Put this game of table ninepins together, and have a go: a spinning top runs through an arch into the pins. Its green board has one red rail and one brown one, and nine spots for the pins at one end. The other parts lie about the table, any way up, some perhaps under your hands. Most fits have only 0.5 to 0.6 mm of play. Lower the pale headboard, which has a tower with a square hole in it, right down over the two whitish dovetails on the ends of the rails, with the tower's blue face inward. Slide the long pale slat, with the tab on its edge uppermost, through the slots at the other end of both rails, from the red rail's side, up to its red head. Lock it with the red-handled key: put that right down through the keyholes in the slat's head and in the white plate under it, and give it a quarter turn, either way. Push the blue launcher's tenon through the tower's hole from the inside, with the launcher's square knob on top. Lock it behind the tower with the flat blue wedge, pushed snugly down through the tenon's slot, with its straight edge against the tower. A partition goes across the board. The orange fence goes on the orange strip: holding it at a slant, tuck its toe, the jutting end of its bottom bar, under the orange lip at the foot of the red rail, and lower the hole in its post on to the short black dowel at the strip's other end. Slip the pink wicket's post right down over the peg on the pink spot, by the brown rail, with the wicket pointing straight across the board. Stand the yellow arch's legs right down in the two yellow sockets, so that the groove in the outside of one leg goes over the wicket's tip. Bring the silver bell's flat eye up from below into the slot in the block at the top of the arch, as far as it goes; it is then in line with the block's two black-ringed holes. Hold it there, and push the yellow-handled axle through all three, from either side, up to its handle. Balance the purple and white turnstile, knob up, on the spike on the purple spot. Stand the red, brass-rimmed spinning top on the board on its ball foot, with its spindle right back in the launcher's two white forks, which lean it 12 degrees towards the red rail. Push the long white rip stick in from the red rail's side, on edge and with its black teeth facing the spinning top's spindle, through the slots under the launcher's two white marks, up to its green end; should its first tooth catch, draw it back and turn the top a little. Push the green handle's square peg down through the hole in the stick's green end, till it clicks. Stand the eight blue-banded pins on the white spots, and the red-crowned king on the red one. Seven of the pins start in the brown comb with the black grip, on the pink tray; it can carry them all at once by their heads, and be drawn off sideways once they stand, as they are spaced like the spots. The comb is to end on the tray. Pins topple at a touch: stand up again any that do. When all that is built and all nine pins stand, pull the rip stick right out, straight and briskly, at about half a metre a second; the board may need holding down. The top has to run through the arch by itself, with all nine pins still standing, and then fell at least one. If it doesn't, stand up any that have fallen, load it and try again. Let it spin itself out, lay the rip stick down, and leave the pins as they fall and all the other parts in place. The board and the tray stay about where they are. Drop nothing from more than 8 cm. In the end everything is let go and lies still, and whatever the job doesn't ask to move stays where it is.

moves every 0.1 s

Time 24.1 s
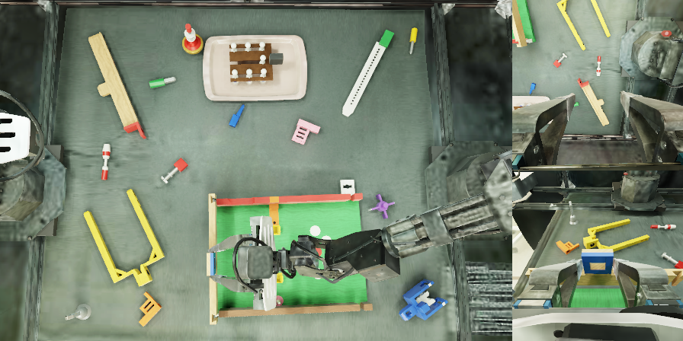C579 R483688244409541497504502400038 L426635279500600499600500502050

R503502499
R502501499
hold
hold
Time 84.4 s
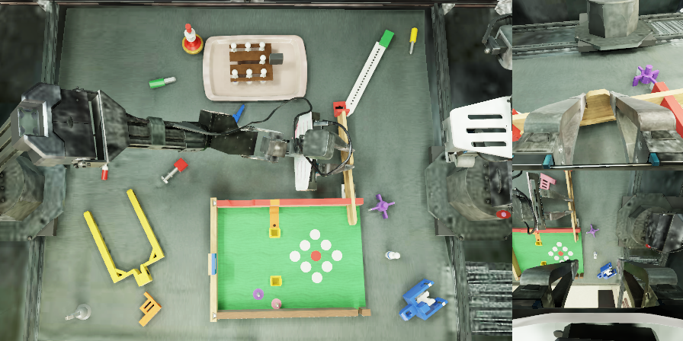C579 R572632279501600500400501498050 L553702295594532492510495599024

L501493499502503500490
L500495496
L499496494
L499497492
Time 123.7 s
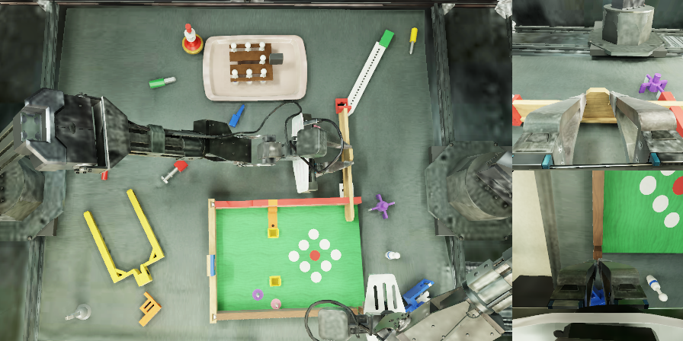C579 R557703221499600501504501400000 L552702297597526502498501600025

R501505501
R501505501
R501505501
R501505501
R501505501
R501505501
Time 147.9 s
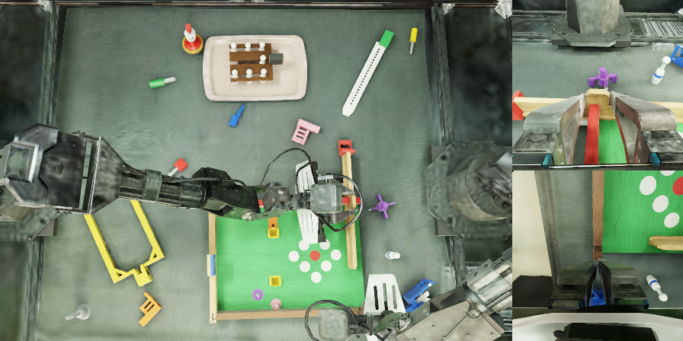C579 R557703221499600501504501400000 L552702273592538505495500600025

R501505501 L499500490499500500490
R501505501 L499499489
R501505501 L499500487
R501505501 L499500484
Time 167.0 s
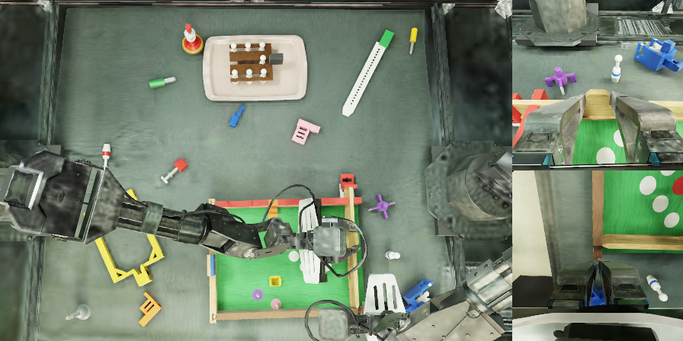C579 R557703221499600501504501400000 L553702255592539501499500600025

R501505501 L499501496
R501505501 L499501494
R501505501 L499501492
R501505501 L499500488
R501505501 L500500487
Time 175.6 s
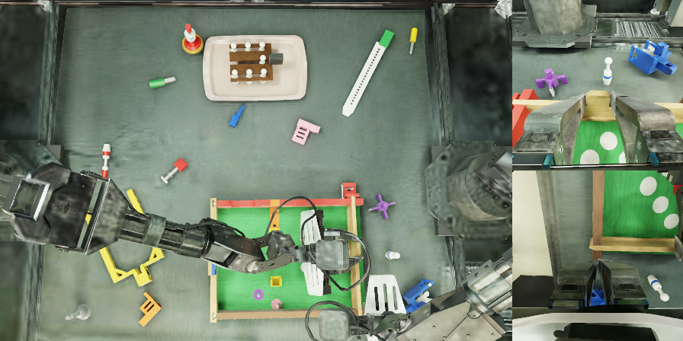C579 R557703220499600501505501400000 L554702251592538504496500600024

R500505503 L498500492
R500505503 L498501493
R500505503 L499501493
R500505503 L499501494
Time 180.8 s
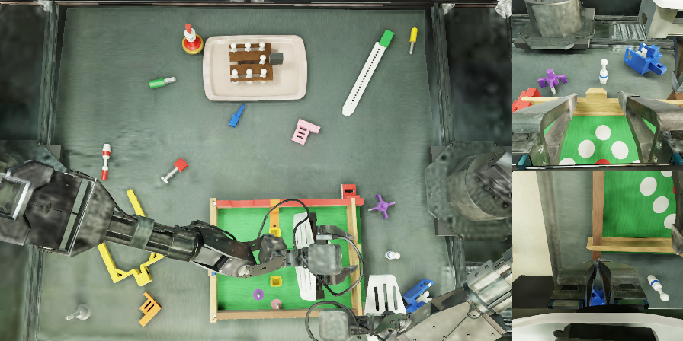C579 R557703220499600501505501400000 L549696249592538503497500600046

R500505503 L476453490504515504500
R500505503 L474451482507523506500
R500505503 L472452481509527507500
R500505503 L466456485512528507500
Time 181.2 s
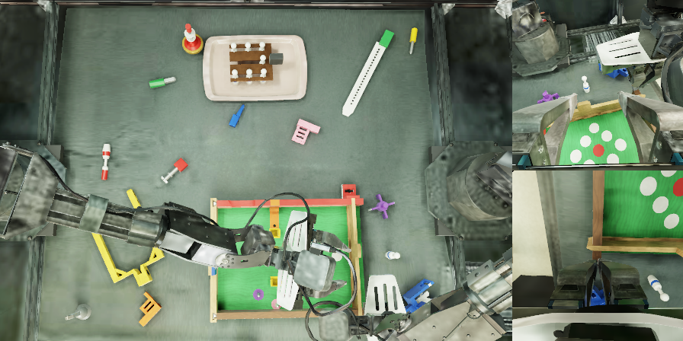C579 R557703220499600501505501400000 L541677242588544481525492597046

R500505503 L460459486514529508500
R500505503 L453463491516529508500
R500505503 L449468496517528508500
R497485500500501500500 L446474504518526509500
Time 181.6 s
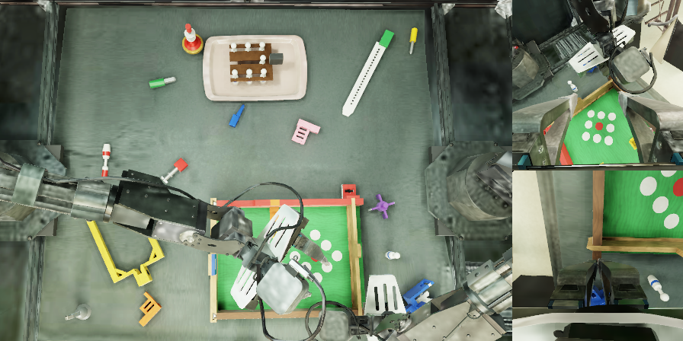C579 R557703220499600501505501400000 L527662239576554464554479582046

R494466498498501502500 L444477509518524509500
R485451498495498501540 L442482514518522510500
R474441498491496500540 L442486517518521510500
R458457503487492497534 L443491522517519510500
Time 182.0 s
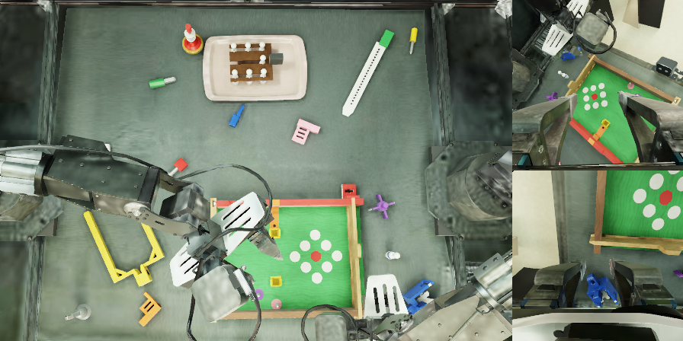C579 R553690220503600496510496401036 L505651243558570459578467553046

R447474506483488495514 L443493523517517511500
R438486511480487499500 L443494526516515511500
R435489514478487502500 L443496527516514512500
R434490518478488507500 L444497528515512512500
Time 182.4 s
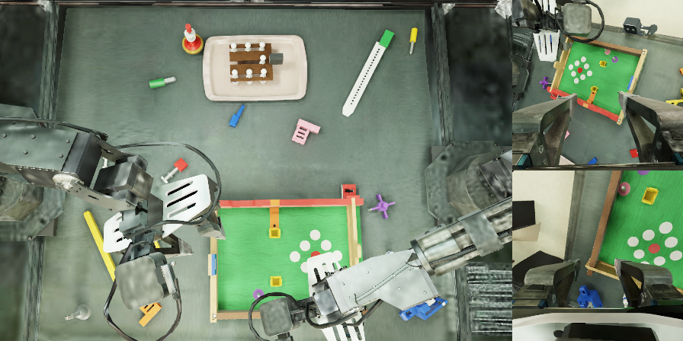C579 R534687225509596475528473408044 L484645252543583466589466531046

R434491521478489511500 L445499529515511513500
R436491526480490514500 L445499529514510514500
R438492530482492516500 L446499530514509514500
R440493534484493518500 L446498530513508514500
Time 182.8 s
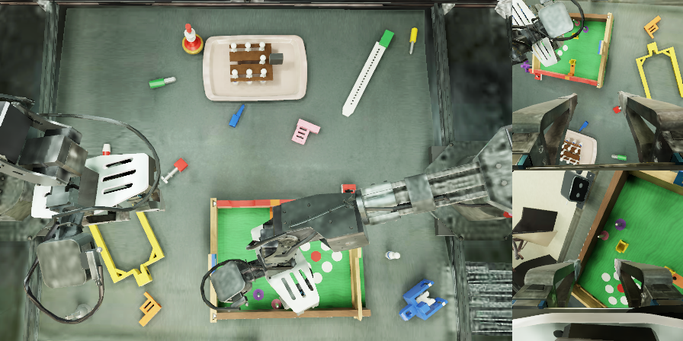C579 R513688234502589454546458422044 L464640263530593477595473514046

R441492537485495520500 L446497529513507514500
R444492542487496521500 L447497528512505515500
R446492545489497522500 L447496527511505515500
R450493549491498522500 L448496525510504515500
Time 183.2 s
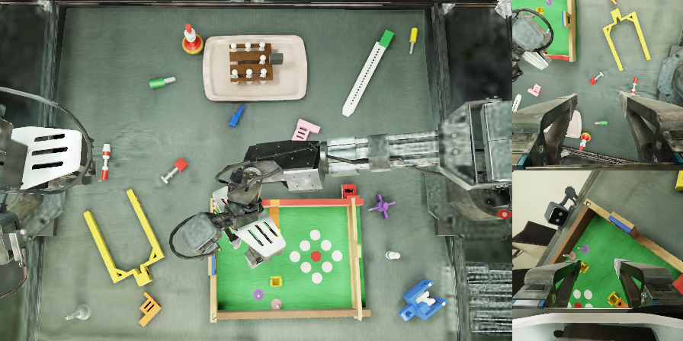C579 R496690248487580441561459432044 L443635272518598490598483505046

R452493551493500523500 L448496524510503516500
R456494553494501523500 L456499519509503516500
R458494555496501523500 L463501515507503516500
R461495558498502523500 L480504508504502512500
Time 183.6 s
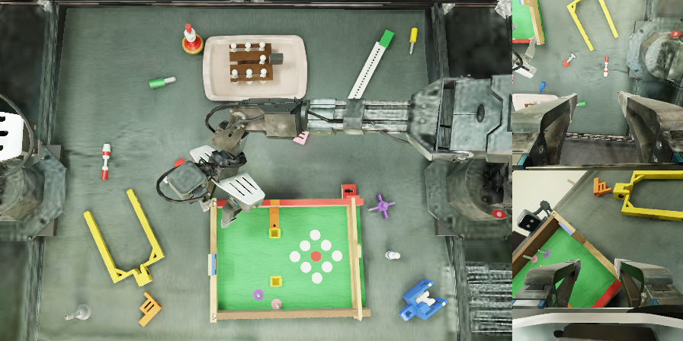C579 R482693266469570436570471435044 L427632279506600499600494501046

R464496560499503523500 L494506503501501509500
R468498560500504523500 L502507500500501507500
R470500562502504522500 L504507499500500506500
R473505559503505520500 L505508498500501506500
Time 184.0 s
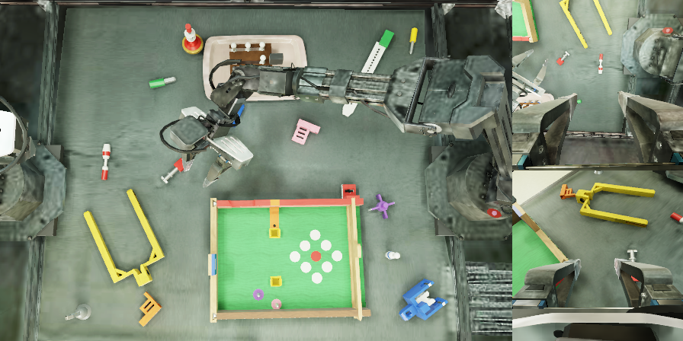C579 R473699286452562437574490433044 L425632280503600500600497501046

R476508556504505519500 L505507498500501505500
R481516532502504513500 L504506498500501505500
R484523510500502508500 L503504498500501503500
R488510499500501505500 L502502499
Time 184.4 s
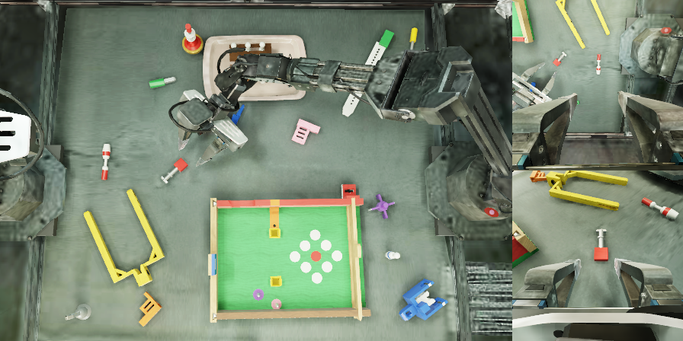C579 R469710297443557441572499430044 L426634280499600500600501501046

R490496497500500504500
R491485499500500504500
R492485501500500504500
R492484501500500504500
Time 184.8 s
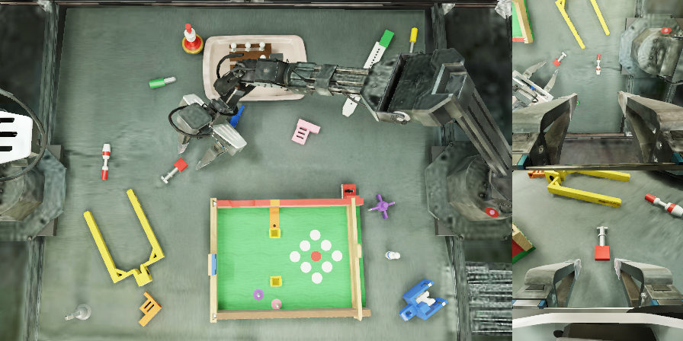C579 R468712296443557441572499430044 L426634279499600500600501500046

R493484501500500504500
R494486501500500504500
R496489500
R498491501
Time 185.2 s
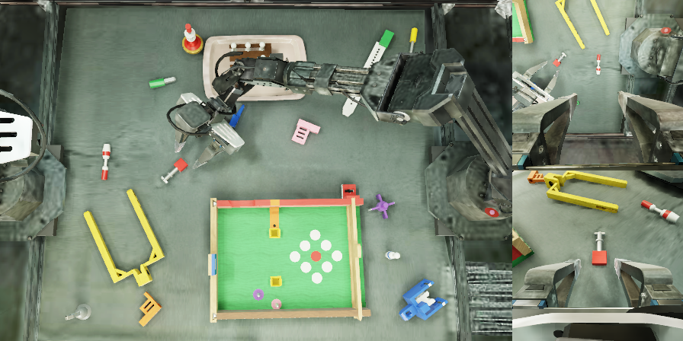C579 R467710296442556440572500430044 L427634279499600500600501500046

R498492501
R498493501
R499496501
R500498500
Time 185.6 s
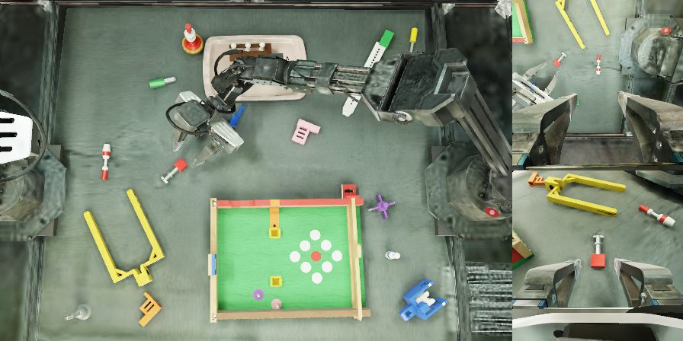C579 R466708296441555441572502430044 L427634279499600500600501500046

R500499500
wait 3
R499504498
R497508497
R497508497
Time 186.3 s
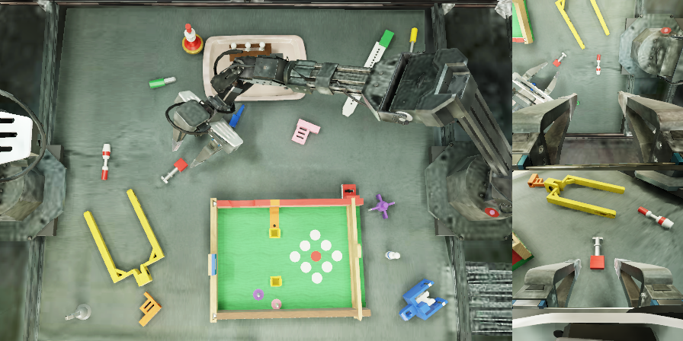C579 R466707296441555441572502430044 L427634279499600500600501500046

R497510496
R497514496
R498516496
R498517497
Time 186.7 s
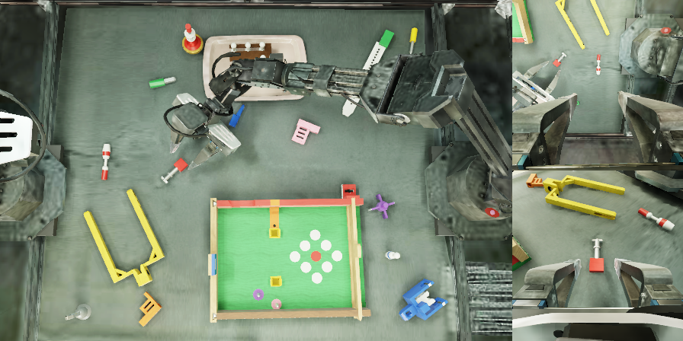C579 R465708295440554441572503430044 L426634279499600500600501500046

R498518498
R499517498
R500515498
R500512498
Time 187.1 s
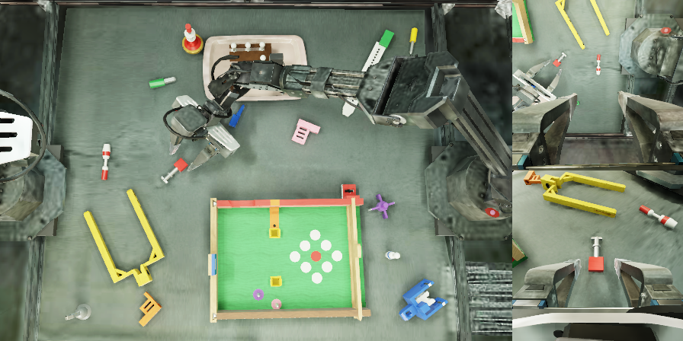C579 R464710295440554441572503430044 L426634279499600500600501500046

R500511498
R500510499
R501511498
R501511498
R501508499
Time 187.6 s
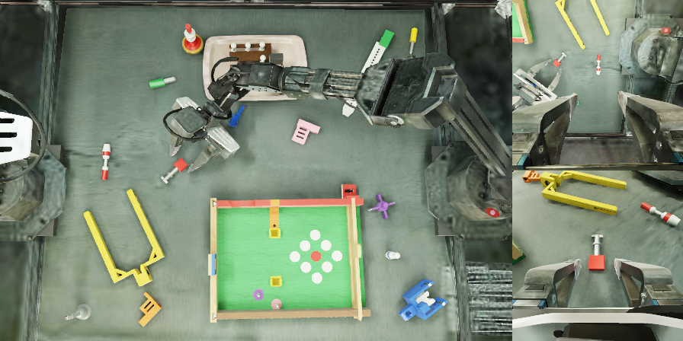C579 R464712294441555441572502430044 L426634279499600500600501500046

R500505500
R501503500
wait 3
R500501500
R499502499
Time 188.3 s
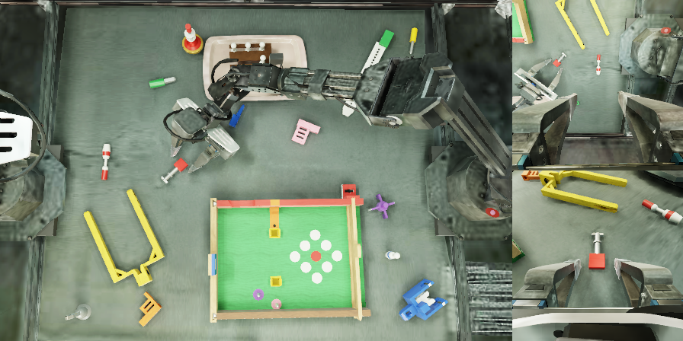C579 R464713294441555441572502430044 L426634279499600500600501500046

R499502499
R498502499
R499502499
R499503500
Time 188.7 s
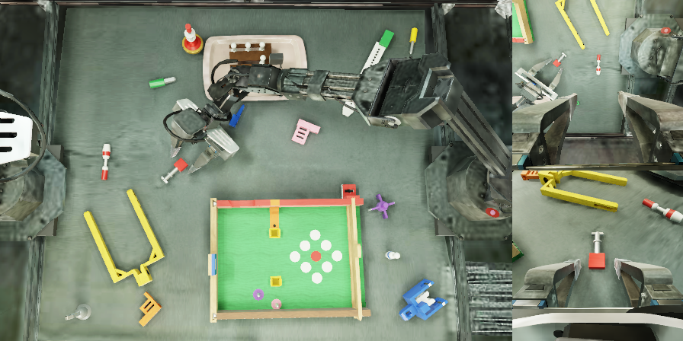C579 R464714294441555441572502430044 L426634279499600500600501500046

R500504500
R500505499
R500500500
hold
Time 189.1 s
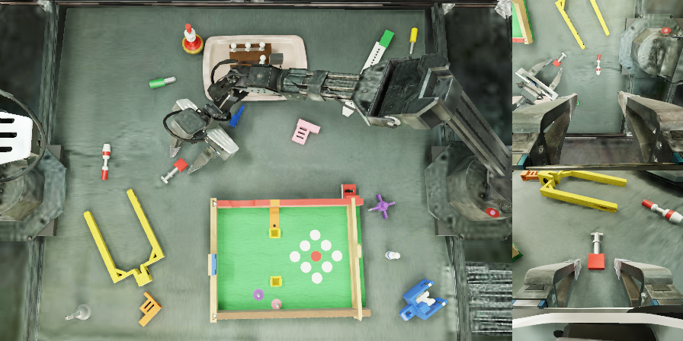C579 R464714294441554441572502430044 L426634279499600500600501500046

hold
hold
R500500501500501500460
R500500501500500500460
R500500501500500500470
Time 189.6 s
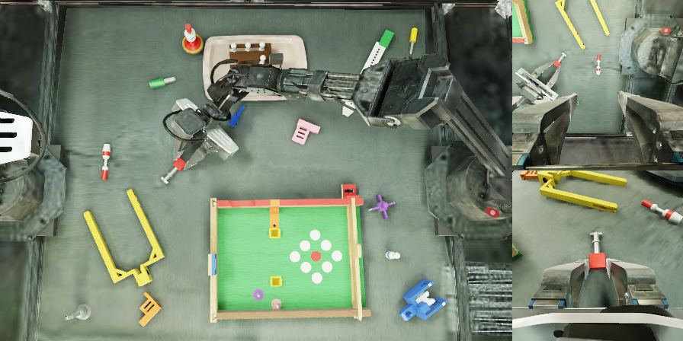C579 R464714294441555441572502430022 L426634279499600500600501500046

R501501501500500500479
R500500500500500500479
R500500500500500500479
R500500500
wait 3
R502485500
R504469499
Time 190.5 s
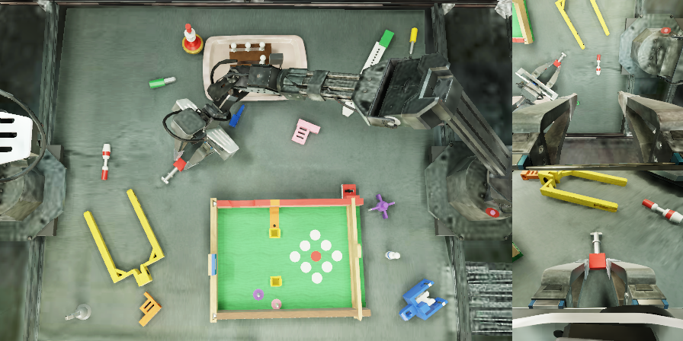C579 R464713294441555441572502430022 L426634279499600500600501500046

R506459502495504496490
R507454505492509493490
R508462504489510489490
R509467503489511488490
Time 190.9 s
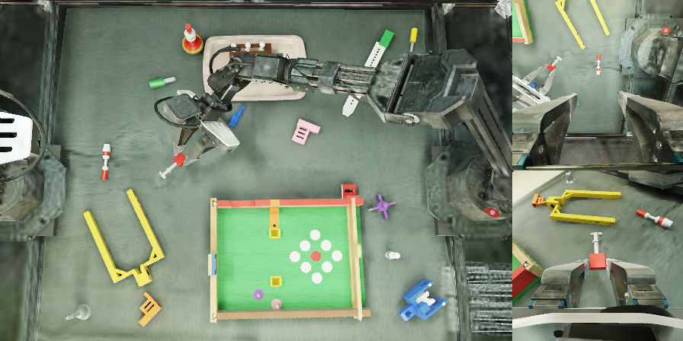C579 R466701294442556440564485425022 L426634279499600500600501500046

R509472501489511488490
R508473500489511488490
R508475499489510488490
R509476500489510488490
